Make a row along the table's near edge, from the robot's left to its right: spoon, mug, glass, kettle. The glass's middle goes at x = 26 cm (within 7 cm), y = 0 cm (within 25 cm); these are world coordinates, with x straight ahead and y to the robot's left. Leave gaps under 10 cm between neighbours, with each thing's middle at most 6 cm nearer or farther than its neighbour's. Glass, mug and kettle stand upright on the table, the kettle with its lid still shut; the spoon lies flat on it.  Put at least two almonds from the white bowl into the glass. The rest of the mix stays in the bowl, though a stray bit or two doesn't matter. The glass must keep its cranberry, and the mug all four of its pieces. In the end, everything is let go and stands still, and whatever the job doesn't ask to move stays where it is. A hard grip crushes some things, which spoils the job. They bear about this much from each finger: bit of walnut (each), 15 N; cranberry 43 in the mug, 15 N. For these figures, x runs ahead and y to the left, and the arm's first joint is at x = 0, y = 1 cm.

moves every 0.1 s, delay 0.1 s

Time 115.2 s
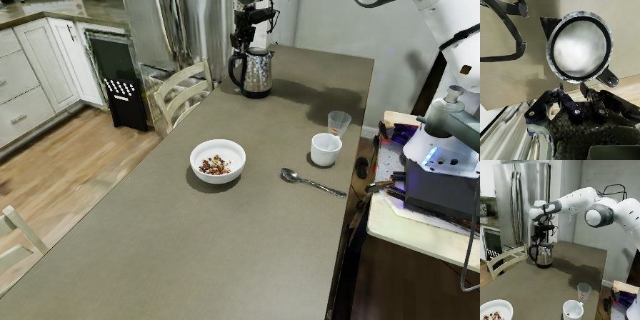C542 R506617549497600501438499421047e598531469

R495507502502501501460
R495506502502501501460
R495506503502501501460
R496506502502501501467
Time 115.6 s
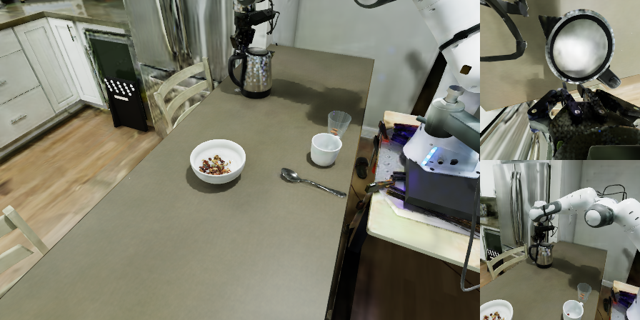C542 R506618549497600501438499421028e598532469

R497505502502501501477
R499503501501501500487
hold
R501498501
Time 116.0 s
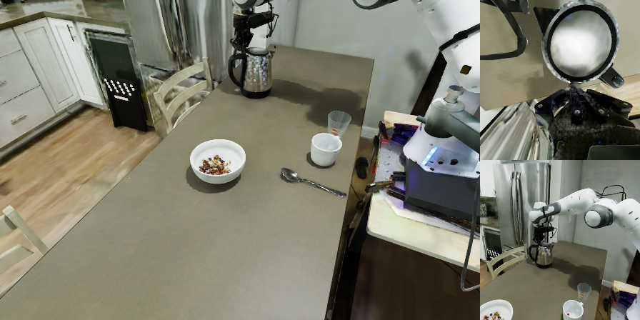C542 R505619550496600503438499422000e597532469

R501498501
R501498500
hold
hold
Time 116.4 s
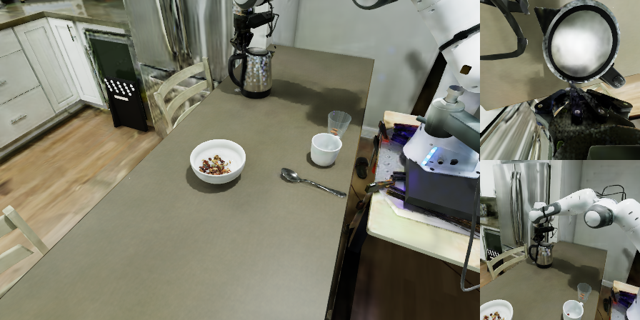C542 R505619550496600503437500422000e597532469

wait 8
R501488500500496500540
R501477500500492500540
R501461498500486500540
R502450497500481499534
